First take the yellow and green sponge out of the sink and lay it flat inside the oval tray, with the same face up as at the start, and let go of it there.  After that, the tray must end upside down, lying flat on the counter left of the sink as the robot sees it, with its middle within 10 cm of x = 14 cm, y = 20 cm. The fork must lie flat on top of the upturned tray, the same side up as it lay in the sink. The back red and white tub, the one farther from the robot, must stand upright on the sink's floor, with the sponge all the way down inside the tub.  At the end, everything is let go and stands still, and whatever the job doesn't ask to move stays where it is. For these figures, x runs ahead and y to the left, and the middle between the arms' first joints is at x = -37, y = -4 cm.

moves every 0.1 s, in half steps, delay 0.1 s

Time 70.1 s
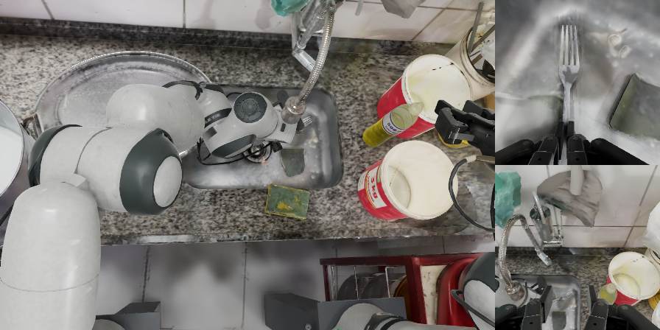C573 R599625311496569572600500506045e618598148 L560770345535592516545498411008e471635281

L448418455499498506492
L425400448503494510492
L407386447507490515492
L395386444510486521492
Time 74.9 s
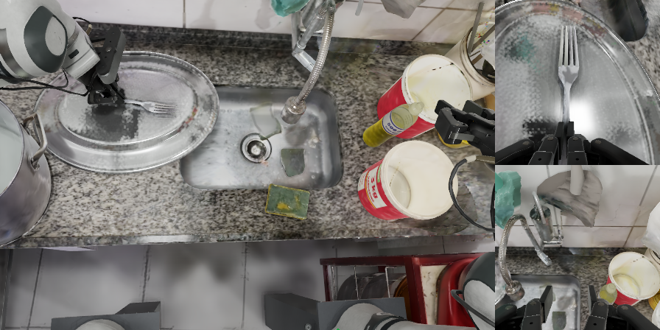C573 R599625311496569572600500506045e618598148 L456728346540590483489486402008e420601257

L474498501499502508492
L474496501499502508492
L474496499499502508492
L474496499499502508492
L478496500499502508492
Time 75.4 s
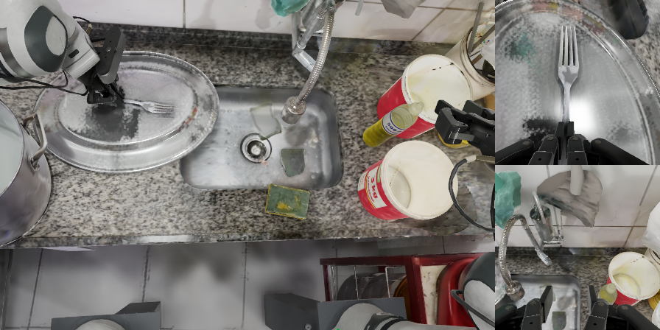C573 R599625311496569572600500506045e618598148 L455728347538591482488486402008e421601258

L486494501
L494494501
L498494500
L502494500
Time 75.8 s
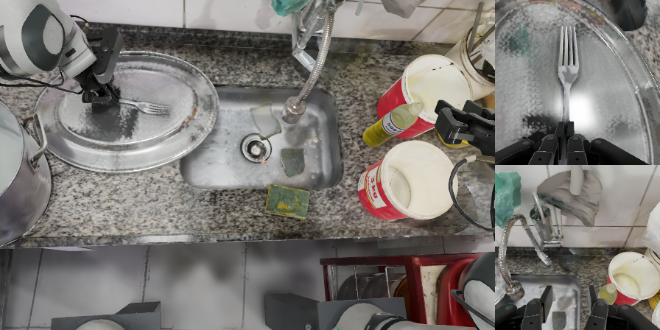C573 R599625311496569572600500506045e618598148 L452728347536592482487486402008e420601258

L502496498
L504496498
L502496498
L502496498
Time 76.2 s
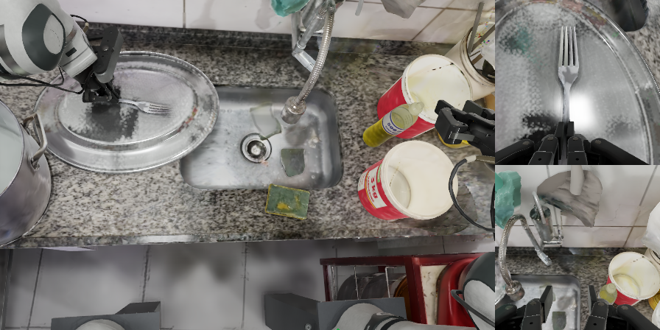C573 R599625311496569572600500506045e618598148 L452728347536592482488485402008e421601258

L500496498
L500496498
L498496498
L498496498
L498496498
L498498498
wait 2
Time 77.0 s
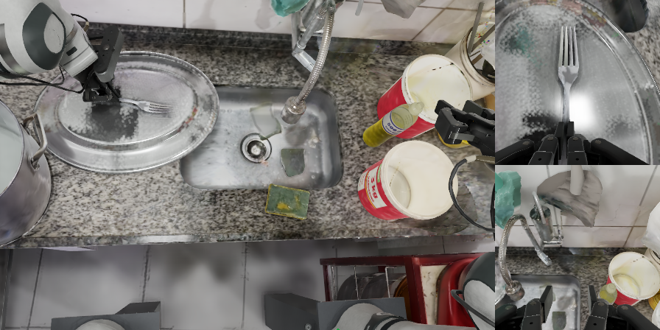C573 R599625311496569572600500506045e618598148 L453727347535592482488485402008e421601258

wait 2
L500500496500500498540
L500500496500500498540
L500500498500500498540
L500500498500500498531
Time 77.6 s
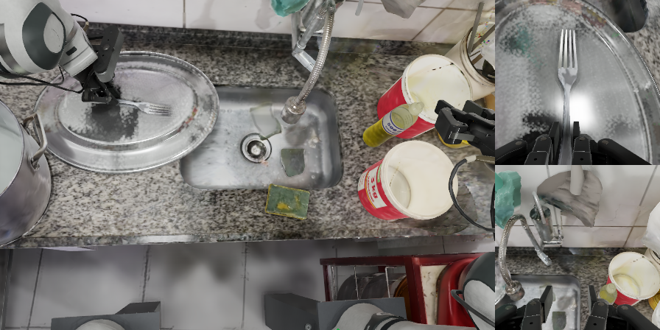C573 R599625312496569572600500506045e618598148 L452727347535592482488485402024e421601258

L500494498500500498521
L502490498500500498512
L507470493
L509450489
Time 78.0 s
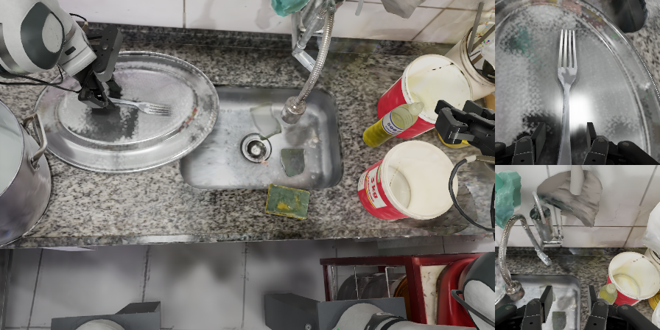C573 R599625312496569572600500506045e618598148 L452727347536592482488485402050e421600257

L516420479
L521396470
L526390462
L524392458
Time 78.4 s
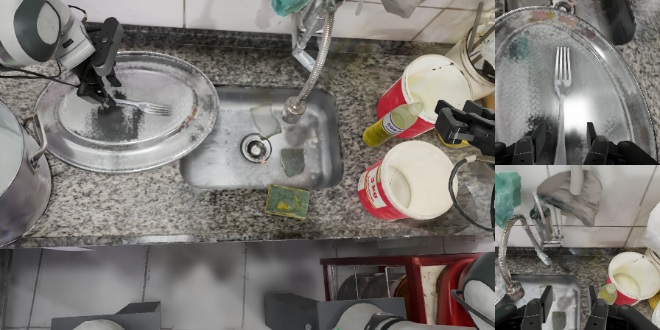C573 R599625312496569572600500506045e618598148 L455716345537591482487485402050e422595253

L520416462
L515438467
L508466479
L505486488
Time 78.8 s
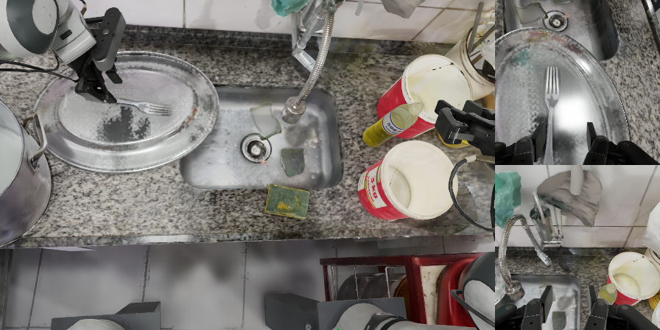C573 R599625312496569572600500506045e618598148 L457703341535592481487485402050e427587246

L504496496
L506498501
L506498503
L506496505
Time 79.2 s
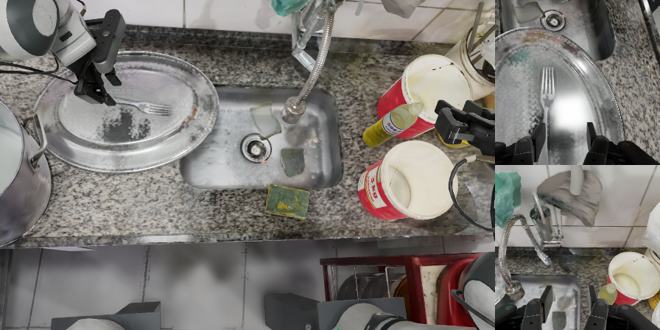C573 R599625312496569572600500506045e618598148 L457703339534592481488484402050e428585244

L504498504
L502498504
L502498504
L502500504
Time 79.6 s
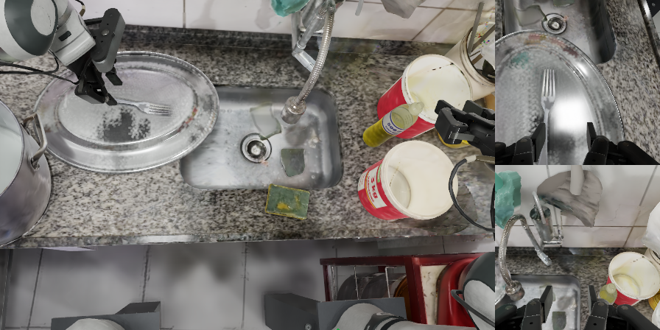C573 R599625312496569572600500506045e618598148 L458702339536591481489484402050e428585244

hold
hold
hold
hold
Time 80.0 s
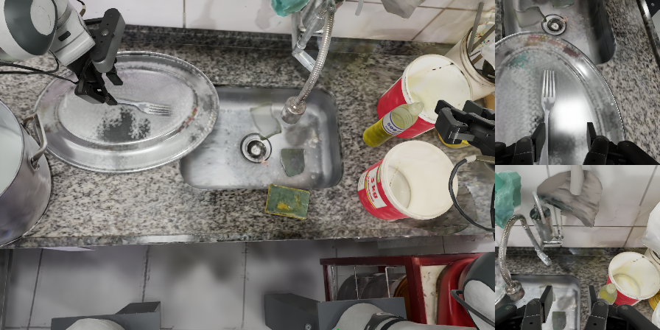C573 R599625312496569572600500506045e618598148 L458702339536591481488485402050e428585244

R500502500498504500500
R500506502498508502500
R497512508495518506500
R497516512493528509500
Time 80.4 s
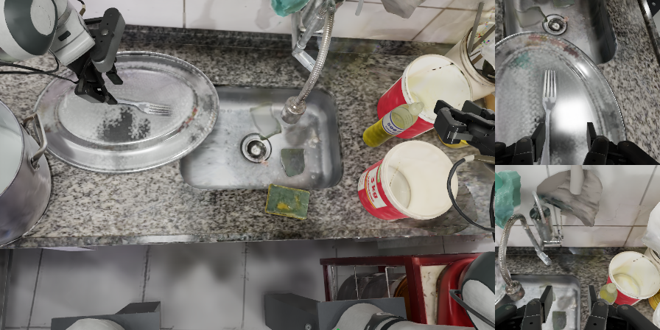C573 R599625312496570572600501505045e617597148 L458702339536591482488485402050e428585244

R496522518491538513500
R496526522488546515500
R496530524486550519500
R495530526486552519500
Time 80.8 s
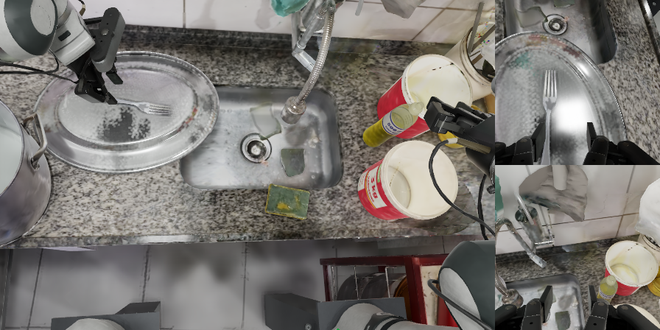C573 R598628314505572569599505487045e611593151 L458702340536591482488486402050e428585244

R494532523484552521500
R494532522484552521500
R492530519484552523500
R492530517484554523500
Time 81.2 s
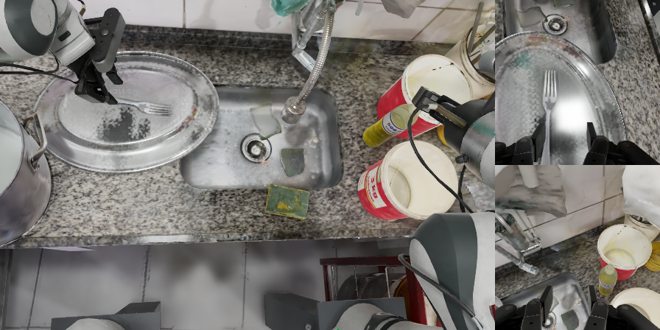C573 R598633317515576563592512463045e600587157 L458702340536591482488486402050e428585244

R492530517484554523500
R490528517484554521500
R490528517482554520500
R488528517482554522500
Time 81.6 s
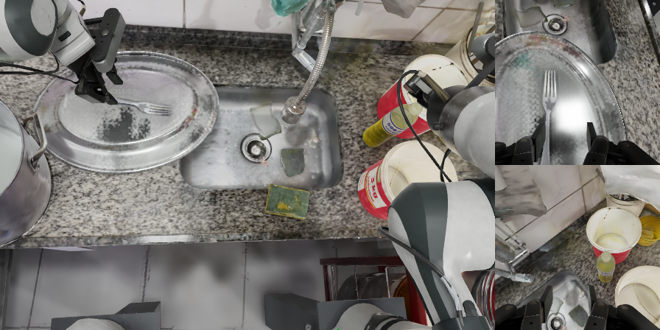C573 R597638321523581554579517441045e593582166 L458702339536591482488486402050e428585244

R488528517484554523500
R488528517484554523500
R486528517484554523500
R487528515484554523500
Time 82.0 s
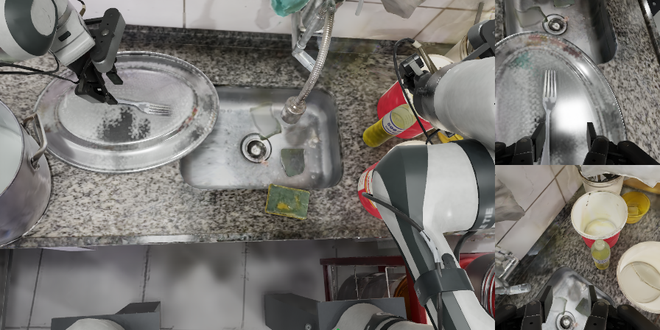C573 R596643324527587542559519422045e588578176 L458702339536591482488486402050e428585244

R485528515484554523500
R485528515484554523500
R483528514484554521500
R483526514482554520500
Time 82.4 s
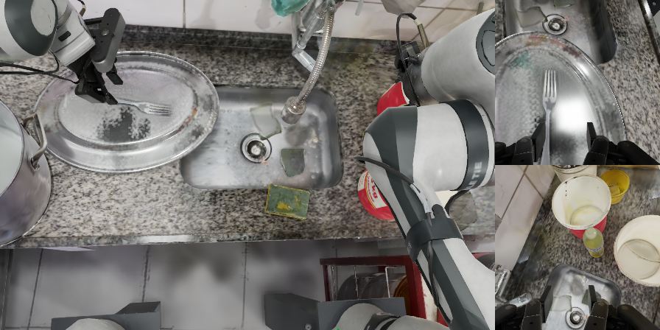C573 R595648327528591530536519409045e586574188 L458702339536591482488486402050e428585244

R481526514482554522500
R481526514482554522500
R483516508486540517500
R483514506486536517500
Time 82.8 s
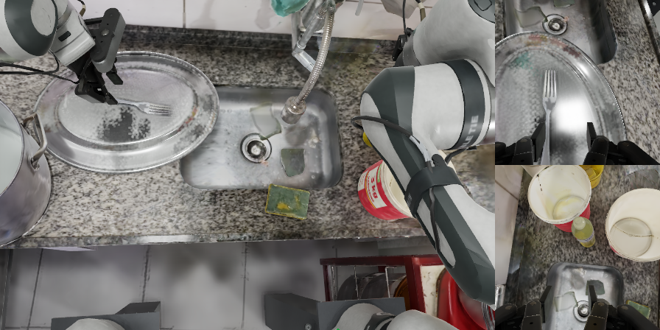C573 R593652330525595518511515402045e587571199 L458702339536591482488486402050e428585244

R484512500488534515500
R484510498489534513500
R484506494489528511500
R484506494489526509500
